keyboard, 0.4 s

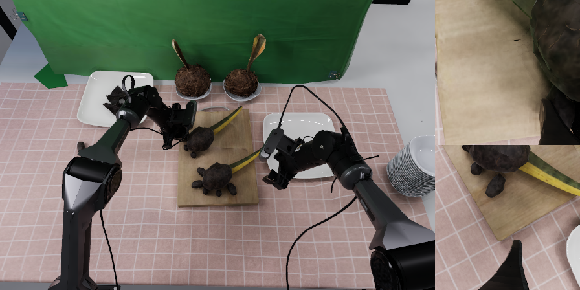R 161 729 348, -37 91 20, 48 0 88, 70. L -89 823 503, 41 91 3, -13 10 -99, 17. Camera 863, 2 87 50, 100 -2 0

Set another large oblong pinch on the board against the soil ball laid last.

L> r1 z13
